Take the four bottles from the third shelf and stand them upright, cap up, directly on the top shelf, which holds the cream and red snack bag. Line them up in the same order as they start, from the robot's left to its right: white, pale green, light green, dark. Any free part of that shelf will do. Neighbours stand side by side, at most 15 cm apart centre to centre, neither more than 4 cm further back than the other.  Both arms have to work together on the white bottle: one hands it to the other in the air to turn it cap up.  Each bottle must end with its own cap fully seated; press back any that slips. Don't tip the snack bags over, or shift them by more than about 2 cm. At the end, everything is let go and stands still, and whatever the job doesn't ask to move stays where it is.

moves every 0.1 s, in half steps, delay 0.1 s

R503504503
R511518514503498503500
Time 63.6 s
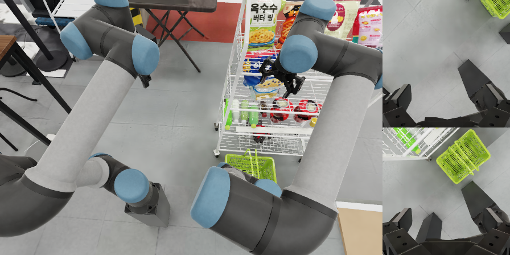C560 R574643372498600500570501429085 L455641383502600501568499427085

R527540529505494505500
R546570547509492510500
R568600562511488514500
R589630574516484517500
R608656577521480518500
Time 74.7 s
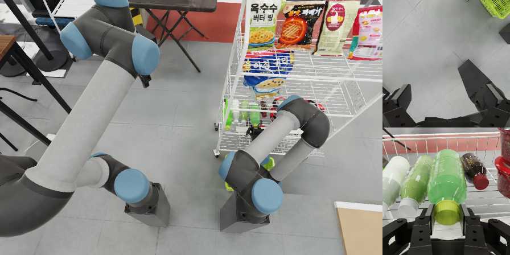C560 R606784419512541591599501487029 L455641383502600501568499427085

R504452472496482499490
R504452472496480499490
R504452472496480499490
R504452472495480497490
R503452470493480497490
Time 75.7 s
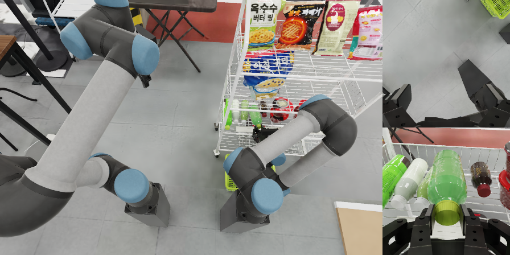C560 R606772410494547588600500507029 L455641383502600501568499427085

R503454469493482497490
R503454469491482496490
R501454469491482496490
R501454469491482496490
R501454469491482496490
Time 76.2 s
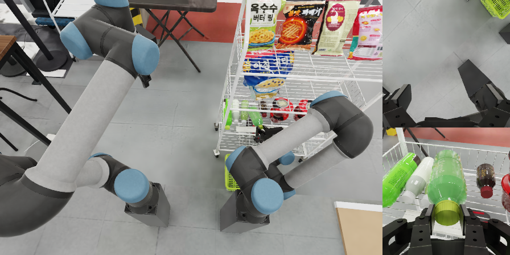C560 R607766406486551585599499517029 L455641383502600501568499427085

R501454467491482496490
R501456467489484496490
R501456467488484494490
R501456467488486494490
R500456465488486494490
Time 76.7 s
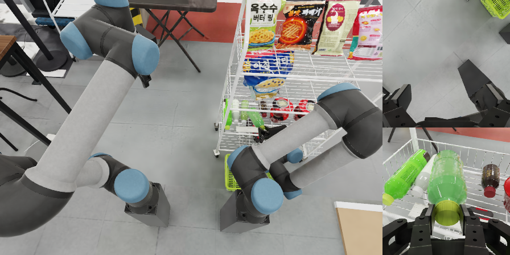C560 R607761402480556580597499525029 L455641383502600501568499427085

R500458465488486494490
R500458465488486494490
R500458465486486493490
R500458465486486493490
R502458465486486493490
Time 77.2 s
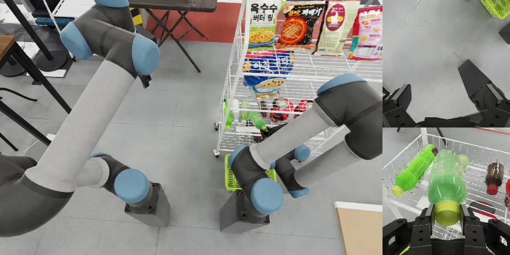C560 R607755397476562575595498532029 L455641383502600501568499427085

R502458465486486493490
R502460465486486493490
R500460465486486493490
R500460465486486493490
R500460465486486493490
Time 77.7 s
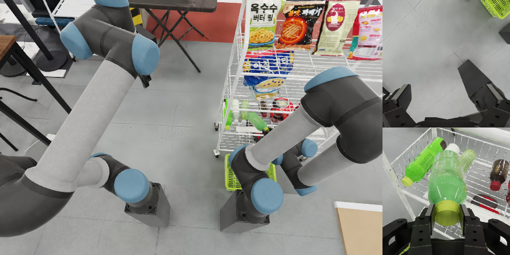C560 R607750391473568568592498539029 L455641383502600501568499427085

R502458467488486493490
R502458467488486493490
R504458466488486493490
R504458466488486493490
R504458466486486493490
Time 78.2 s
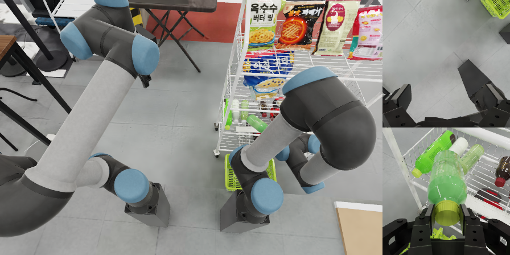C560 R607744386470574561589498546029 L455641383502600501568499427085

R504458466486486493490
R504458466486486493490
R504460466486486493490
R504460466488486493490
R504460466488486491490
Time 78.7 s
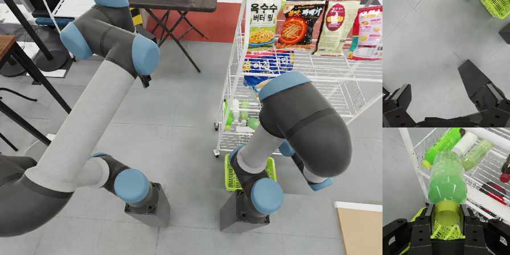C560 R607738381468580552585499553029 L455641383502600501568499427085

R504458466488488491490
R504458466486488491490
R503462469488488493490
R503470477490490494490
R503480485495494497490
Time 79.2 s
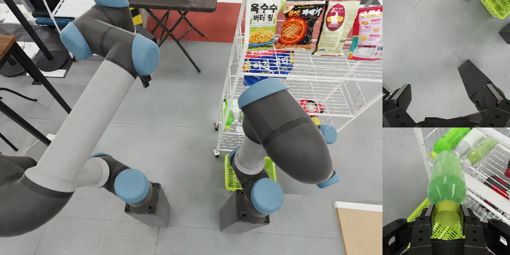C560 R608733376468584544582500558029 L455641383502600501568499427085

R503486493
R501492498
R502494500
R502496500
R502496500
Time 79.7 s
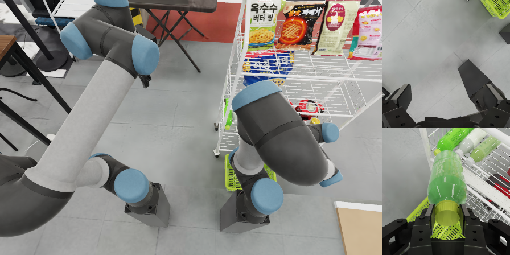C560 R607732375468585542580501560029 L455641383502600501568499427085

R502496501
R502496501
R502496501
R502496501
R502496501
R502496500
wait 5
R504500499498498499490
R514494499492494494490
R532486497485488487490
